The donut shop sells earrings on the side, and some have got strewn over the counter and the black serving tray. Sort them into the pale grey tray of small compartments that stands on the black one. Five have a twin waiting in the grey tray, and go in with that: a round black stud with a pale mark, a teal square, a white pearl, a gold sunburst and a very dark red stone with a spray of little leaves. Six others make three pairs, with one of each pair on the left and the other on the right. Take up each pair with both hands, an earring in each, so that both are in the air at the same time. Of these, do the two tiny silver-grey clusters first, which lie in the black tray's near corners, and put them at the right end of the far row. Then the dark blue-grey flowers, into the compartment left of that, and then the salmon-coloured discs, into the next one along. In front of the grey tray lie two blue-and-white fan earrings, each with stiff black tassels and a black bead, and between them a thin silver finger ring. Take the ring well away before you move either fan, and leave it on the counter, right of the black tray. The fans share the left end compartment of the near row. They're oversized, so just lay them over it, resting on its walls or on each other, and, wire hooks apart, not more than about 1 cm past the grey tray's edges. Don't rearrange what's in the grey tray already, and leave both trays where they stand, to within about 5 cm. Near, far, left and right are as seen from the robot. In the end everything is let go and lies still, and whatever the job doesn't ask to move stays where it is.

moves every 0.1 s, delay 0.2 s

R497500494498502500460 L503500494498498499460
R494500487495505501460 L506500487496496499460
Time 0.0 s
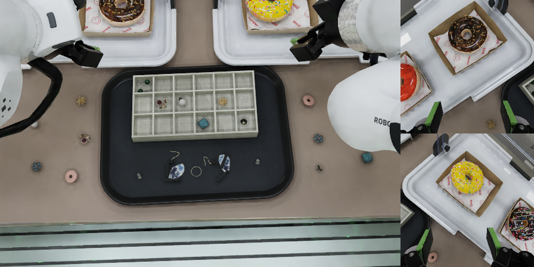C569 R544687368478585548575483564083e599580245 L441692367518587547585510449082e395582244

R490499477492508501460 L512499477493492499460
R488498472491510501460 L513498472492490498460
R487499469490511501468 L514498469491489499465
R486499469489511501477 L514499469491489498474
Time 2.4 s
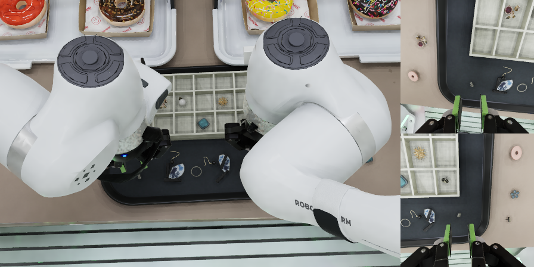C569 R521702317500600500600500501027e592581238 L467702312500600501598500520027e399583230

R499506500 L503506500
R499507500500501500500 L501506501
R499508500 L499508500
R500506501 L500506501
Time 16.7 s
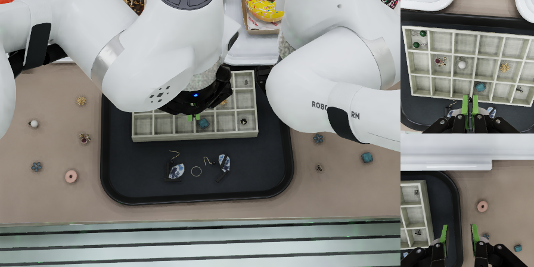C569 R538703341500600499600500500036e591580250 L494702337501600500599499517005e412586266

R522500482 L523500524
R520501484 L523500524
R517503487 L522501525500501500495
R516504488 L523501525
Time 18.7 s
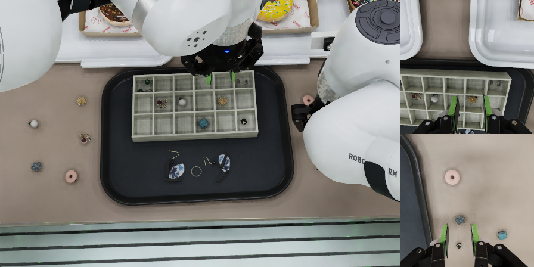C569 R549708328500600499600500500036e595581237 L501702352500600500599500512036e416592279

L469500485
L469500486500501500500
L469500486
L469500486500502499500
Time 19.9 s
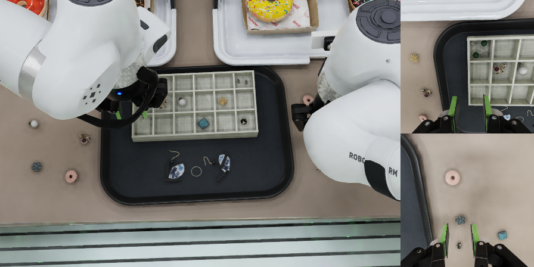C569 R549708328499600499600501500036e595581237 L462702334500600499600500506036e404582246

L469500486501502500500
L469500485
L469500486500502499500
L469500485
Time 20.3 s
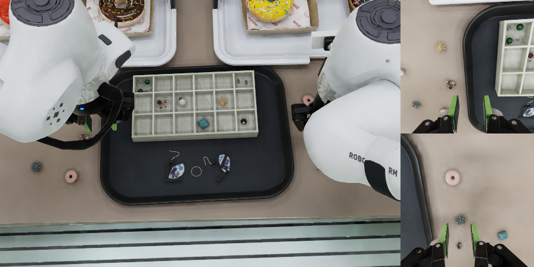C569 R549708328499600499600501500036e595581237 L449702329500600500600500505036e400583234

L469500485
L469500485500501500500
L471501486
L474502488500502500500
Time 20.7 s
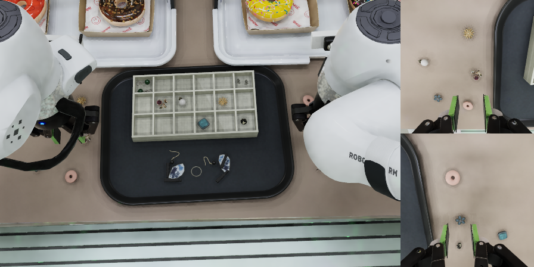C569 R549708328499600499600501500036e595581237 L436703323501600500600499503036e396585224

L484501493
L487502495
L486502495
L486503495
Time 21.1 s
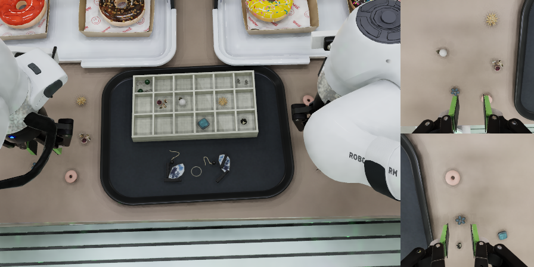C569 R549708328499600499600501500036e595581237 L429703320501600500600499501036e393587216

L489503495
L492503496
L491504497
L492502499
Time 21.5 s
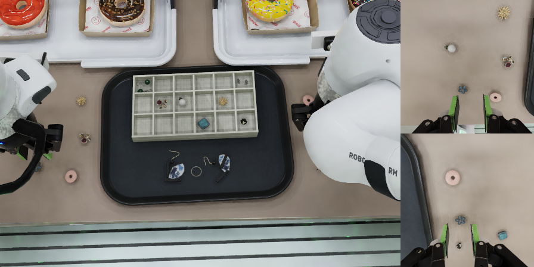C569 R549708328499600499600501500036e595581237 L424705317501600500600499501036e393588214

L494504499
L496505499
L496507499500501501500
L497505500
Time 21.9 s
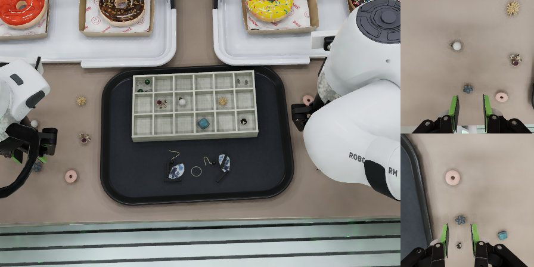C569 R549708328499600499600501500036e595581237 L422706317501600500600499501036e392588213

L498502501
L498500501
L498500501
hold
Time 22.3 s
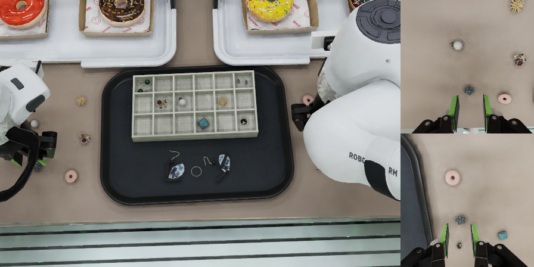C569 R549708328499600499600501500036e595581237 L421708316500600500600500500036e393588214

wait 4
R501506500 L500506500
R501511500 L500511500
R501510500 L500510500
R501507501 L500508500
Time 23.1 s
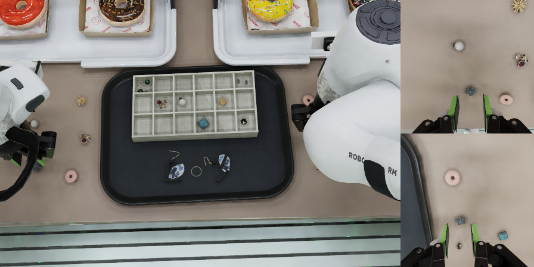C569 R549710328499600499600501500036e594581238 L421710316500600500600500500036e393587215

R501505501 L500506500
R502508500 L500509499
R502507500 L501507500
R501506501 L501506500
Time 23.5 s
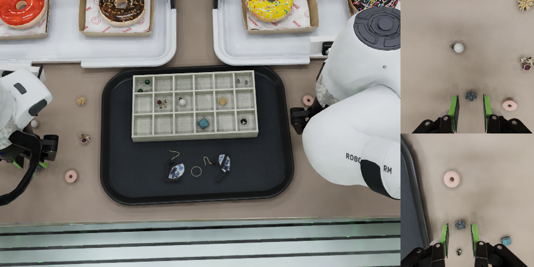C569 R549713328499600499600501500036e594580241 L421713316500600500600500500036e394586218

R501506501 L501506500
R501506501 L501506499
R501504500 L501504500
R501501500501500499464 L501501500500500500463
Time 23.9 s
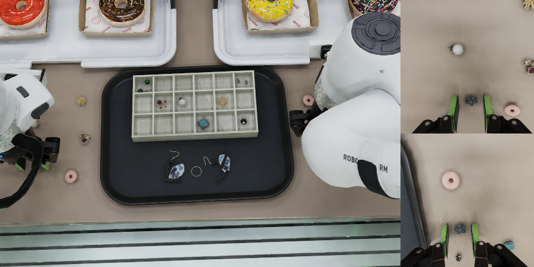C569 R549716328499600499600501500036e593580243 L421715316500600500600500500036e394586220

R501500500500500499464 L501501499500500500463
R501500500500500499467 L501500499500500500467
R501500500500500500477 L500500500500500499475
R501500500500500500483 L500500500500500499483
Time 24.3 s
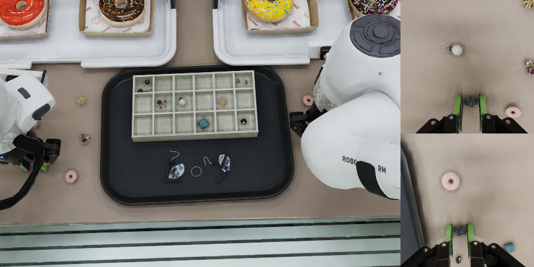C569 R549716328499600499600501500017e593580243 L421715316500600500600500500017e394585221

R501500500500501500483 L500500500500500500483
R501500499500500500483 L500500499500500500483
hold
hold
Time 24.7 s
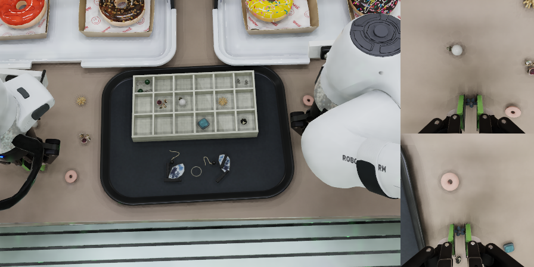C569 R549716328499600499600501500017e593580243 L421715316500600500600500500016e394585221

hold
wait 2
R500493500 L501493500
R500486500 L501486500
R494476504 L507477503
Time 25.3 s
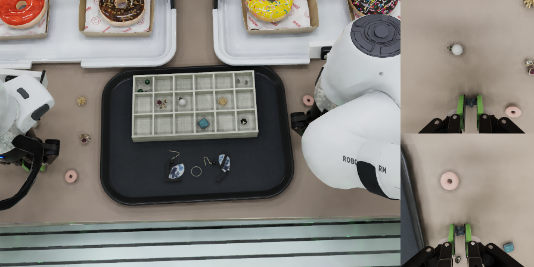C569 R550716328499600499600501500017e593580242 L421715316500600500600500500016e394586219

R488471507 L512473505
R480476513 L520477509
R477482516 L524483511
R473491518 L526491512
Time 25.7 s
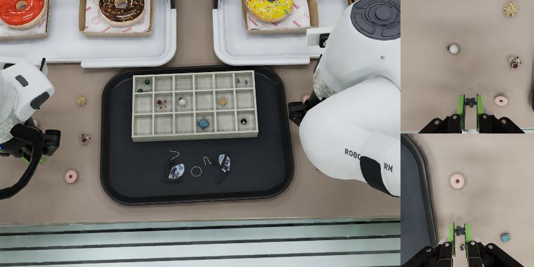C569 R545705331499600500600501501017e594580240 L425705319501600500600499500016e393587217

R472494520 L525495512
R472496520 L524497511
R473497520 L523498511
R472499520 L523499511
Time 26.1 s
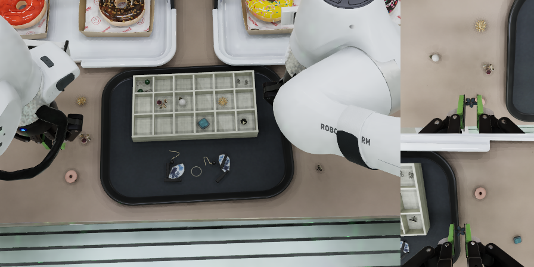C569 R534702338499600499600501501017e591580249 L435702323501600500600499500016e395585223

R472500520 L522500511
R472500521 L522500511
R472499521 L522500511
R472500521 L521500511
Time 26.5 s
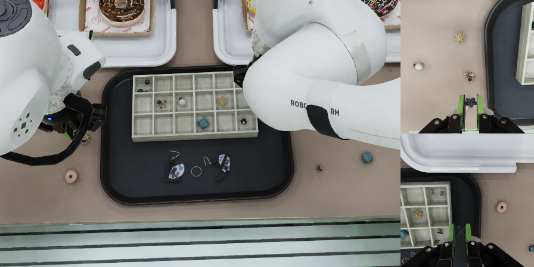C569 R522703345499600499600501501017e587582261 L444702327501600500600499500016e398583231

R472501520 L520501510
R475505518 L520501510
R478508516 L520500510
R487511510 L520500511
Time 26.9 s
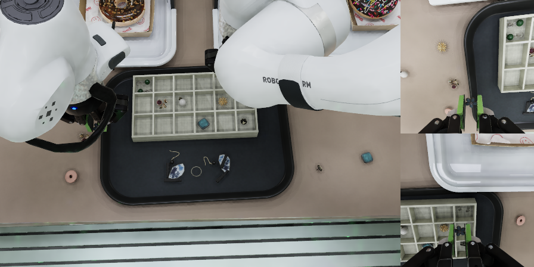C569 R511703353499600499600501501017e584585272 L452702331501600500600499500016e400582238

R494511506 L519500510
R500506503 L519501510
R500503503 L520501510
R500502502501501500522 L520501511
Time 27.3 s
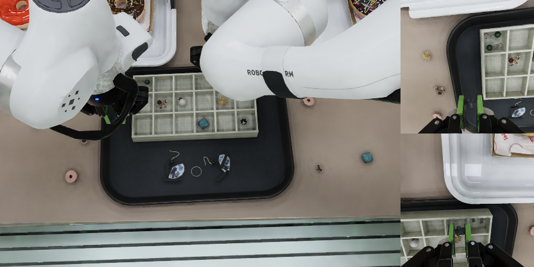C569 R507707355499600499600501501017e582587279 L460702334501600500600499500016e403582245

R500502502501501500522 L520500511
R502495502501500499522 L519500511
R503488502501500499514 L519500510
R515486499500500500505 L520501510
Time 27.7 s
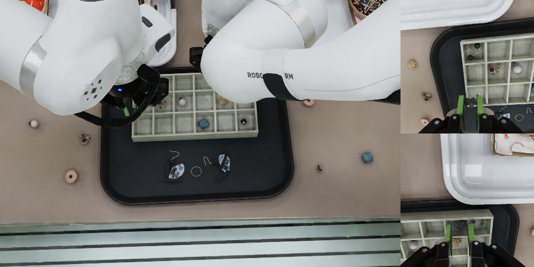C569 R507708355499600499600501500034e583587277 L468702338501600500600499500016e405583252

R525490496 L521500510
R534497495 L521500510
R532499495 L520500510
R530500493 L521501510
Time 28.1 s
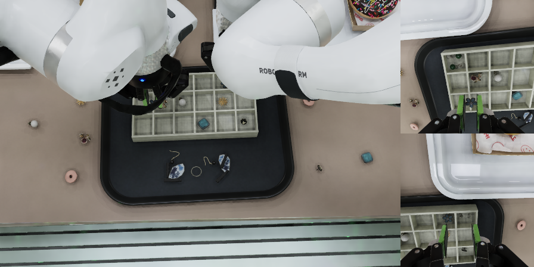C569 R516703354500600499600500500039e585584272 L476702342501600500600499500016e408584259

R531499495 L522501511
R531499495 L523500511
R531500495 L523500512
R529501495 L524500512
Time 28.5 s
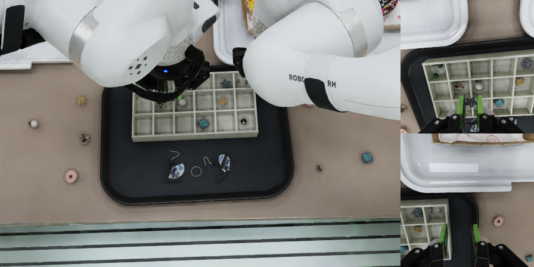C569 R529703351500600499600500500039e588582263 L485702346501600500600499500016e411586267

R526502495 L525501512
R521503496 L527501513
R519504497 L528502514
R516505499 L527506513
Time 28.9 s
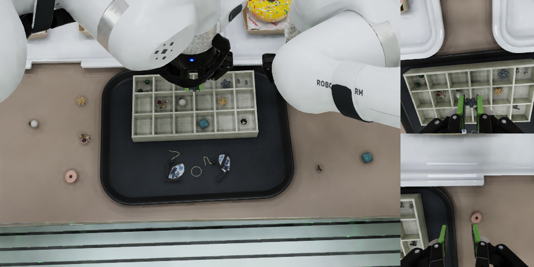C569 R540704348499600499600501500039e590581257 L495702351501600500600499500016e414590275

R514506499 L524509512
R509507499 L515511508
R505508500 L507510505
R502505501 L500507502
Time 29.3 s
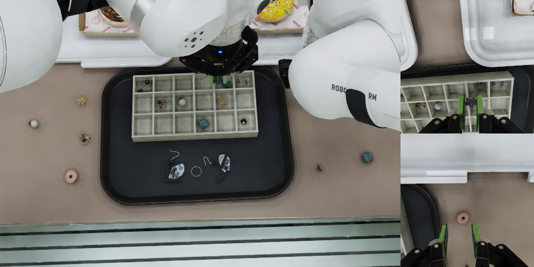C569 R546707347499600499600501500039e591580255 L505705355501600499600499500016e418595283

R501502502 L501505501
R500500502 L501503501501499500522
R500499502 L501502501501499500522
R500499502 L499495500500500500522
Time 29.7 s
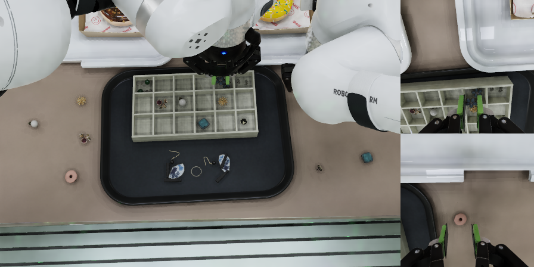C569 R546709346499600499600501500039e591580256 L505707355500600500600500500016e419596284

L497488498500500500514
L486487491500500500506
L476491484
L469499479
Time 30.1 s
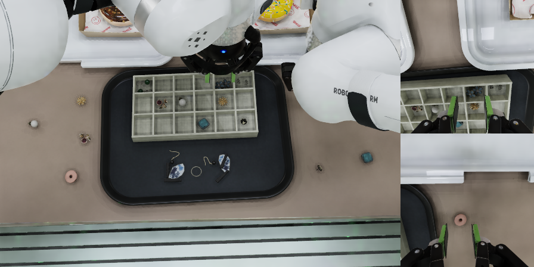C569 R546708347499600499600501500039e591580256 L503703354500600500600500500038e418594281

L471500480
L472501480
L472500481
L472500481
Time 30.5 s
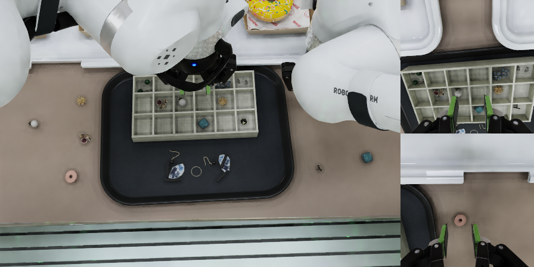C569 R546708347499600499600501500039e591580256 L490703346500600500600500500038e412588270

L472500481
L472501481
L471501481
L471501481
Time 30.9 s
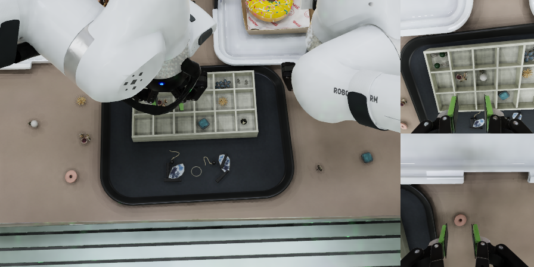C569 R546708347499600499600501500039e591580256 L478703338500600500600500500038e408584258

L472500481
L472500481
L472500481
L472500480
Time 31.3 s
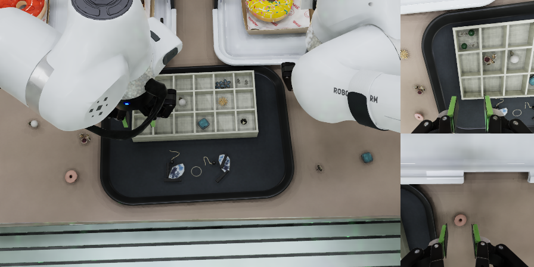C569 R546708347499600499600501500039e591580256 L466703330500600500600500500038e403582245

L472500481
L472500481
L472501480
L474501481
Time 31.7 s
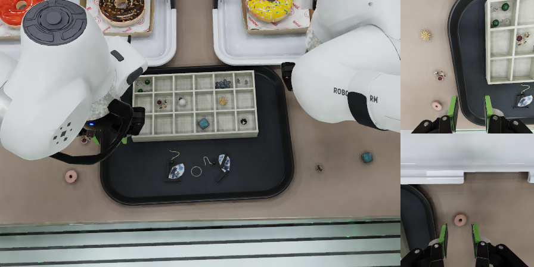C569 R546708347499600499600501500039e591580256 L454703323500600500600500500038e398583232

L477502483
L486501491
L489502492
L490503493
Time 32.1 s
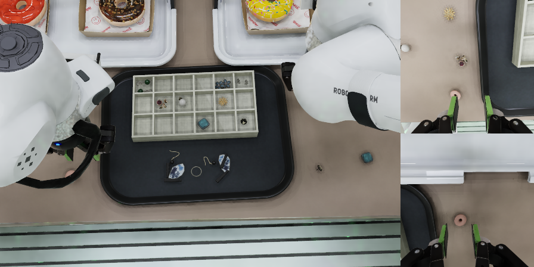C569 R546708347499600499600501500039e591580256 L444703316501600500600499500038e394585222

L489503492
L492503494
L494503495
L494504496
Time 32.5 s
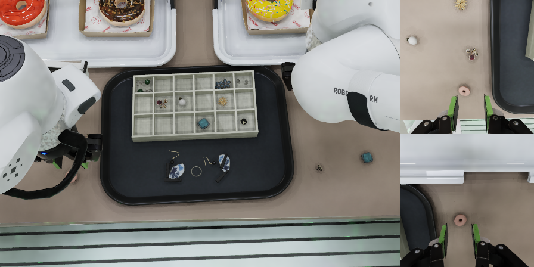C569 R546708347499600499600501500039e591580256 L440705313500600500600500500038e392586218

L495503497
L497504498
L498506498
L498507498
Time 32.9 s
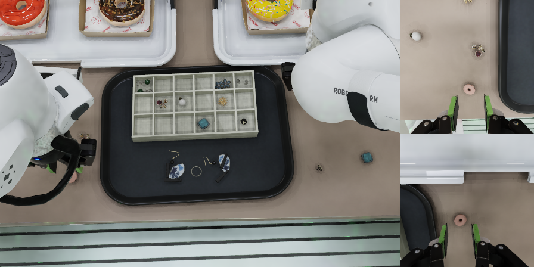C569 R546708347499600499600501500039e591580256 L438706312500600500600500500038e391587216

L499505499
L501502500
hold
hold
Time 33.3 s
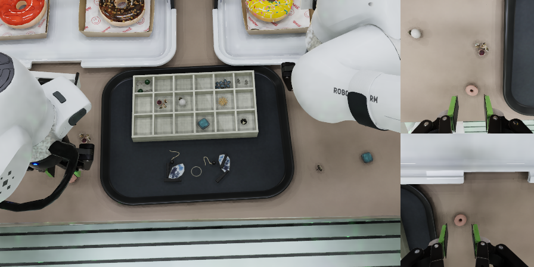C569 R546708347499600499600501500039e591580256 L437708311500600500600500500038e391587216

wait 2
R500506501 L501506501
R501511502 L501511501
R500510502 L501510501
R501508501 L501507501
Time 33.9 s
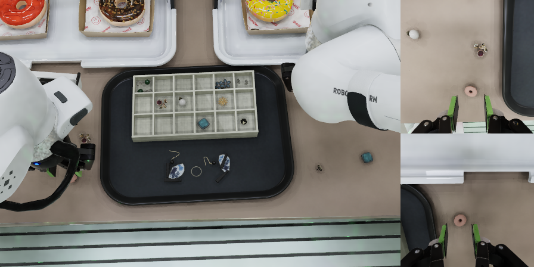C569 R546710347499600499600501500039e591580257 L437710311501600500600499500038e391587217

R500506500 L501506500
R500508500 L500508500
R500507501 L500507500
R500506501 L500506500
